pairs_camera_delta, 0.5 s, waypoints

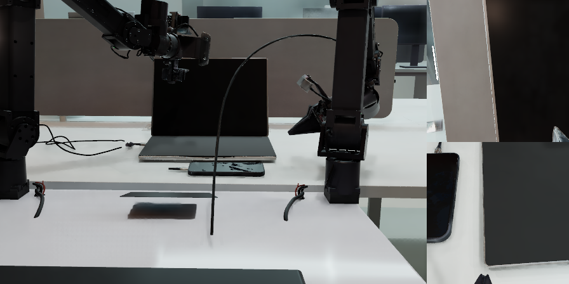R 184 -24 1153, -87 47 18, 9 -20 98, 0. L -71 -232 1295, 38 -3 92, -7 100 7, 88. Camera 292, 0 -98 -21

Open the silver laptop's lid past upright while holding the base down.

done
